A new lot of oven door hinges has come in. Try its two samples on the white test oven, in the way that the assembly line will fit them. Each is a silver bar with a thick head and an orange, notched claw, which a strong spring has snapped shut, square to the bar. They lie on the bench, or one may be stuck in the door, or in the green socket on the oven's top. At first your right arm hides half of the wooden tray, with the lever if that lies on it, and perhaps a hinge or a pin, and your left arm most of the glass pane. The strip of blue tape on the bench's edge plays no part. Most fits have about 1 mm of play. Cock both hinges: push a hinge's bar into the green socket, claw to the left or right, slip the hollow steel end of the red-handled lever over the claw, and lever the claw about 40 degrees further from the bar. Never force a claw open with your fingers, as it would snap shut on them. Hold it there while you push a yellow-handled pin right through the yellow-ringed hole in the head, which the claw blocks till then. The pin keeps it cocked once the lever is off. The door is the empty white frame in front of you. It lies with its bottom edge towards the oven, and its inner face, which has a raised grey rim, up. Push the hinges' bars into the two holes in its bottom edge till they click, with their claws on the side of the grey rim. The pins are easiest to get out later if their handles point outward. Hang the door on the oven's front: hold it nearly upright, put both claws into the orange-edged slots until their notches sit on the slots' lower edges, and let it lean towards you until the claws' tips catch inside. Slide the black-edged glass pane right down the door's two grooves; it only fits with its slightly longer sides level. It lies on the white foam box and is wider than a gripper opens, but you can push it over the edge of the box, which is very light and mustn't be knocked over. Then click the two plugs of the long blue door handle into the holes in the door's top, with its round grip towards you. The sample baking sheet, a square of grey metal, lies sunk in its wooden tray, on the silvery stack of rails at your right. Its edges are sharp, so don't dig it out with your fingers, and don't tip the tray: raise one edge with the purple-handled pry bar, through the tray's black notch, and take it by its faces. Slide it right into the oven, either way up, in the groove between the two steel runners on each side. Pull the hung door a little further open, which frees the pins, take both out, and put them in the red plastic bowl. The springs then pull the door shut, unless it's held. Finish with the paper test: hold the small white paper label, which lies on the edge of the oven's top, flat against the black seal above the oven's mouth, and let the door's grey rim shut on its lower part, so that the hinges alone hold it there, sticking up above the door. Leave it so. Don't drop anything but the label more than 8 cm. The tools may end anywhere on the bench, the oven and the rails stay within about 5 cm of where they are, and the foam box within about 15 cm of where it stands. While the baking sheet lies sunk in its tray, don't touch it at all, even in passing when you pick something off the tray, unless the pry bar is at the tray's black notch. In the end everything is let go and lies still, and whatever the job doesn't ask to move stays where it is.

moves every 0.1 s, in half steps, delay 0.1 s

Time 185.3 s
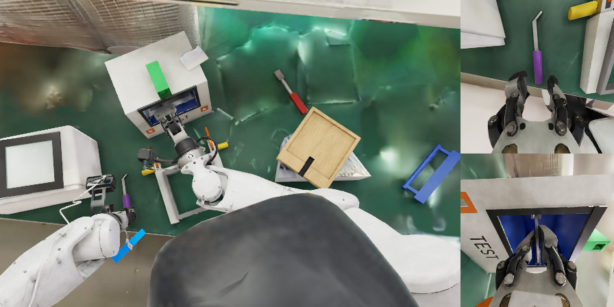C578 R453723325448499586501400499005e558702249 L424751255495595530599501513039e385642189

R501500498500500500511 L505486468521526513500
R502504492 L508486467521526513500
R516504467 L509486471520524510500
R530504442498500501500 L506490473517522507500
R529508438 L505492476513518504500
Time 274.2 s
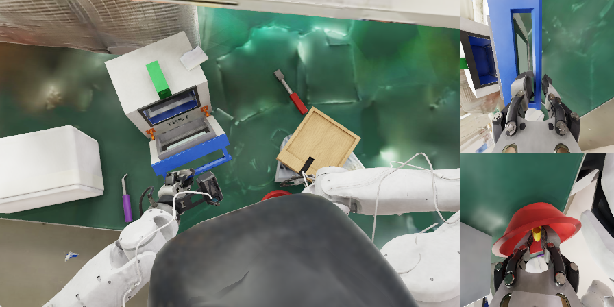C578 R536754248469593479486474405015e628661258 L473722278522570568532560427016e400677182

R499500498499500502512
R502500499500500500509
hold
hold
hold
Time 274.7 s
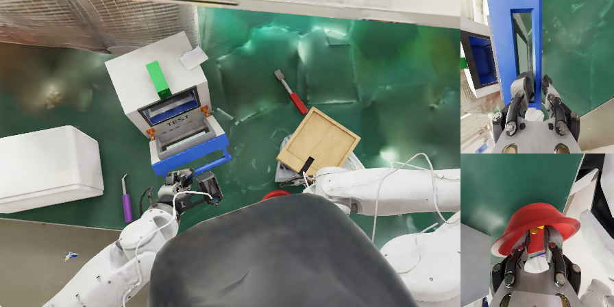C578 R536754248469593479486474405026e628660258 L473722278522570568532560427016e400677182

R500498500
hold
R499458504
R500418506499498502500
R509404538509490511500
R520414565515484519500
R525426583521484521500
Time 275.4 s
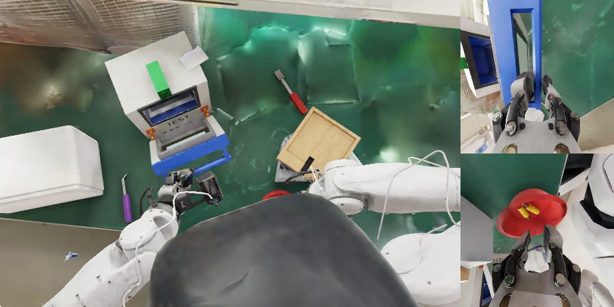C578 R538737253464591479495475403026e633650254 L473722278522570568532560427016e400677182

R524430589522482523500
R513438588527482523495
R506444590530486519495
R493452577528486519495
R486458573528488517500
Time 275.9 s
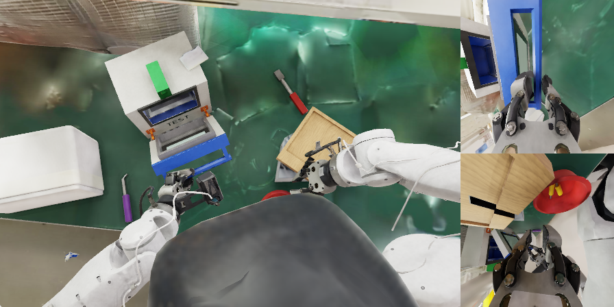C578 R540723270450586489513495401021e638638246 L473722278522570568532560427016e400677182

R489474549519492512500
R484476547522492511500
R473474556528490512500
R477478543520494510500
R473482542522494511500
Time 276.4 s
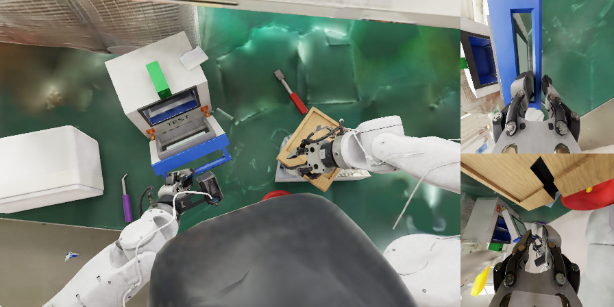C578 R536717284441580502521518404020e638638246 L473722278522570568532560427016e400677182

R463480554529492513500
R470484539520494510500
R470486539520494510495
R459484552528492512495
R467486540520494508500
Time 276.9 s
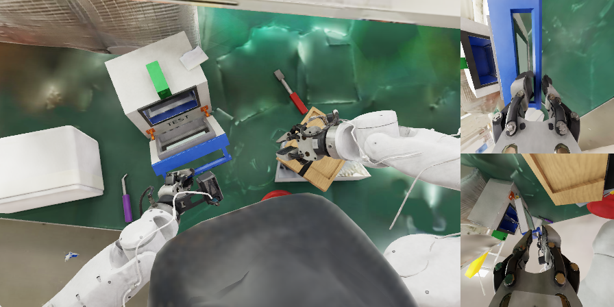C578 R527713296432572516524543413016e636642250 L473722278522570568532560427016e400677182

R467488540520494508500
R459486552528492511500
R466490542520494508500
R466490542520494510500
R461486555528492512500
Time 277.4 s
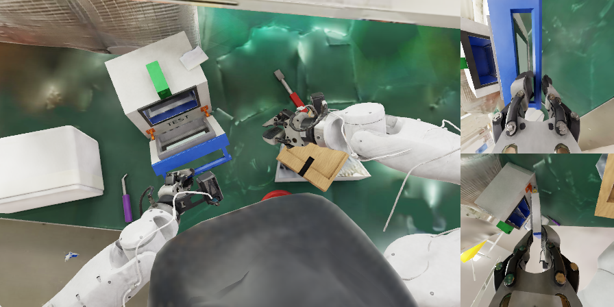C578 R520710305427563524526559423016e633647255 L473722278522570568532560427016e400677182

R468492543520494508500
R470494543520494510500e483536516
R464490556528490512500e478542518
R477496543518494510500
R475494543520494510500
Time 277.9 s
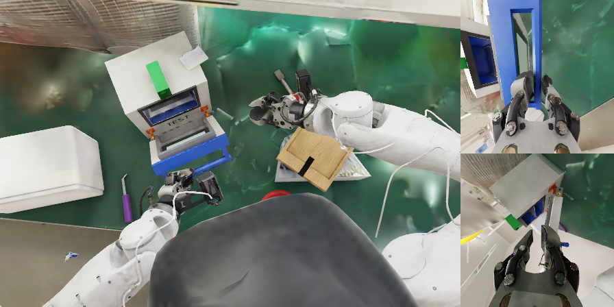C578 R512708318419550531524576440016e629655260 L473722278522570568532560427016e400677182

R466488557527490514500
R476494539518494510500
R477494541520494510500
R466490550529490515500
R461492561532492518500
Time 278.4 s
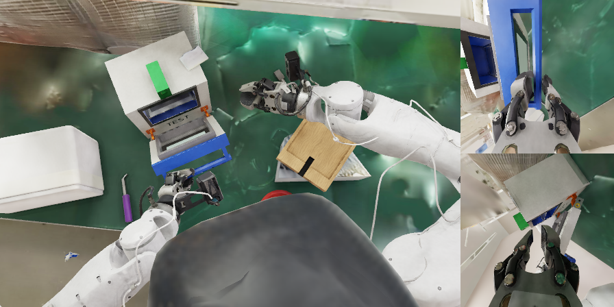C578 R504705330411532533518591462016e622662265 L473722278522570568532560427016e400677182

R459492559530492517500
R475496534516494509500
R478494533516496509500
R474490536522496511500e463534512
R473496534520496510500e459534513
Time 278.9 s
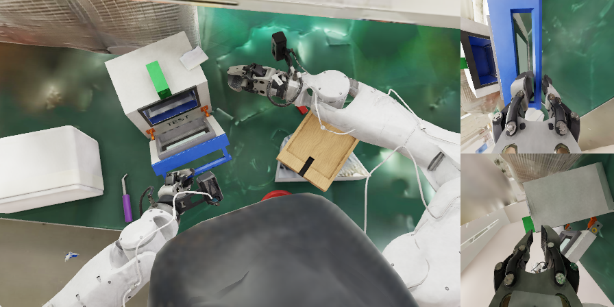C578 R497704340407516533510598481016e614668270 L473722278522570568532560427016e400677182

R485496521510498507500
R488498517507500506500
R486492519510498507500
R484494518511498505500
R488494517509498505500
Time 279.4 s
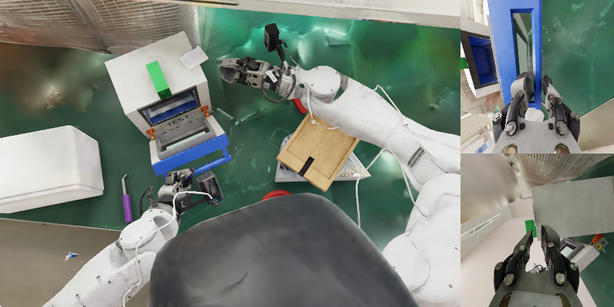C578 R493703345406507532505600492016e607673272 L473722278522570568532560427016e400677182

R490496514507498504500
R490496514507500504500
R490494514507500504500
R490494512507498504500
R493496508
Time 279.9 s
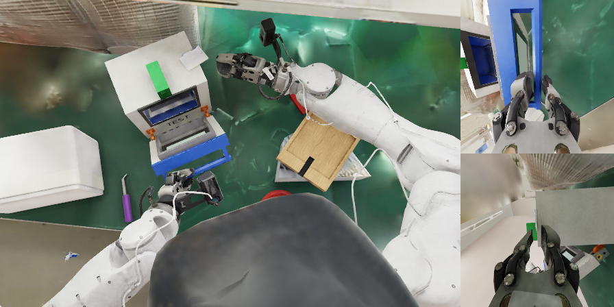C578 R491703348405502531501600498016e602675274 L473722278522570568532560427016e400677182

R496498505
R498496501
R498496501
R498496501
R498496501
hold
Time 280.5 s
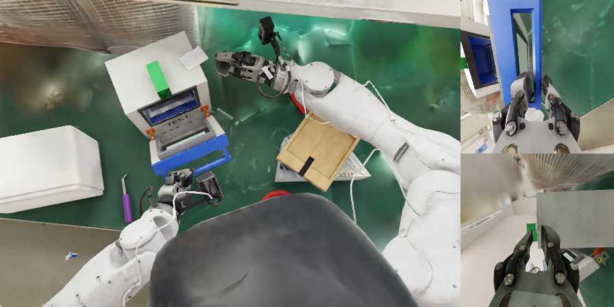C578 R490702348405501531500600500015e600676275 L473722278522570568532560427016e400677182

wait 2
R486498506
R474498511
R469496512
R476500510
R481502507
